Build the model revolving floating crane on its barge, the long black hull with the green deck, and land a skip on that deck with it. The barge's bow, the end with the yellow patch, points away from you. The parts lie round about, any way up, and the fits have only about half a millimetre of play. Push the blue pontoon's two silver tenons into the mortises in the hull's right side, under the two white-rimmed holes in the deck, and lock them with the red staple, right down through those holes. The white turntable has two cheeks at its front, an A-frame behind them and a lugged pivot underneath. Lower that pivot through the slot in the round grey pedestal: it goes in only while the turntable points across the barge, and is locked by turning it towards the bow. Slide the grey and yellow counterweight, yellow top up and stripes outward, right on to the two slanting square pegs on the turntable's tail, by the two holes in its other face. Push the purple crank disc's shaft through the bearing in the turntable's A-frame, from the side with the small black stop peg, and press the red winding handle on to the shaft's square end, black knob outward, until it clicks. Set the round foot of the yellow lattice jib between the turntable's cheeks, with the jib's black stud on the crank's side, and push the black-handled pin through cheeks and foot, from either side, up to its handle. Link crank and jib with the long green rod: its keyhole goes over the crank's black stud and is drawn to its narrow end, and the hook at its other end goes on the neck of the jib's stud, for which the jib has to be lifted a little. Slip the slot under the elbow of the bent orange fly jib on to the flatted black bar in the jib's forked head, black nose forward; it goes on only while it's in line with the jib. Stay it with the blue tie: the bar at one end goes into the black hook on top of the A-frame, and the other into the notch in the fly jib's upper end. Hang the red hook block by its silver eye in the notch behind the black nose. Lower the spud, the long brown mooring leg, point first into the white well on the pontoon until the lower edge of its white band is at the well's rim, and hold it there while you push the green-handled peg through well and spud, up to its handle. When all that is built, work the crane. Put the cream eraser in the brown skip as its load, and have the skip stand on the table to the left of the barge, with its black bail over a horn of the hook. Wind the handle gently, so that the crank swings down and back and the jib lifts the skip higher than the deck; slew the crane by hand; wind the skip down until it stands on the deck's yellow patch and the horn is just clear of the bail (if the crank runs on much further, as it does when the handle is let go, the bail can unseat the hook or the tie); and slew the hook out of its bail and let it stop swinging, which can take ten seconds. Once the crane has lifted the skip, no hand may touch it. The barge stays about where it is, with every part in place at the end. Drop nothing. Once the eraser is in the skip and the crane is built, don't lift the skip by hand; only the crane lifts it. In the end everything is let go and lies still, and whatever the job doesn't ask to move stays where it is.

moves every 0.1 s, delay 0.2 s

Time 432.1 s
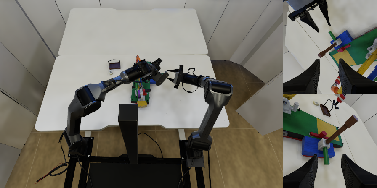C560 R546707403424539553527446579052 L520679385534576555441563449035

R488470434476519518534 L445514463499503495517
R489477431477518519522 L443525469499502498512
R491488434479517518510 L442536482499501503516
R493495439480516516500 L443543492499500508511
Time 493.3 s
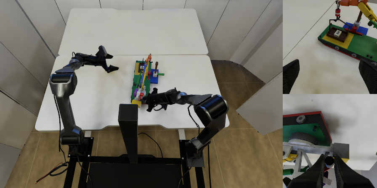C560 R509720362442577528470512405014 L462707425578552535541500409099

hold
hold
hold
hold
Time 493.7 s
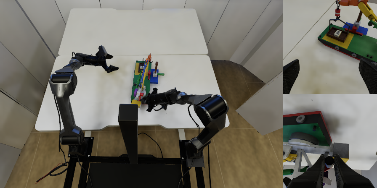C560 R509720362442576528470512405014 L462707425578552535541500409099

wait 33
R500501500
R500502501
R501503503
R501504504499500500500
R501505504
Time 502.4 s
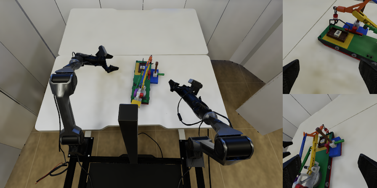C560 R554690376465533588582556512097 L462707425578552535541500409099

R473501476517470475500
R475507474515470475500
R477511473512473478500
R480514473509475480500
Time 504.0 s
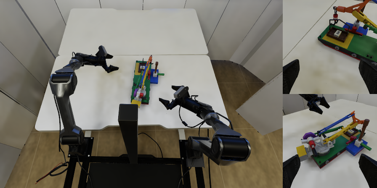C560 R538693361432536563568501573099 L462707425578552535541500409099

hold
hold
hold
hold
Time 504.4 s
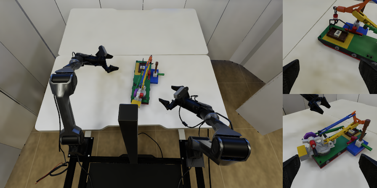C560 R538693361431536563568501573099 L462707425578552535541500409099

hold
hold
hold
hold
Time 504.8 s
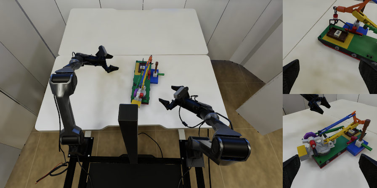C560 R538693361431536563568501573099 L462707425578552535541500409099

hold
hold
hold
hold
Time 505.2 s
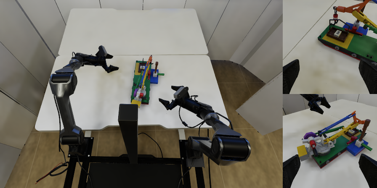C560 R538693361431536563568501573099 L462707425578552535541500409099

hold
hold
hold
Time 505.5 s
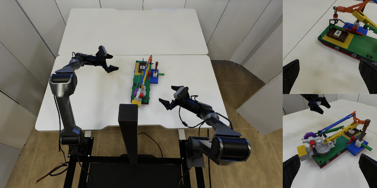C560 R538693361431536563568501573099 L462707425578552535541500409099

hold
hold
hold
hold
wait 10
done
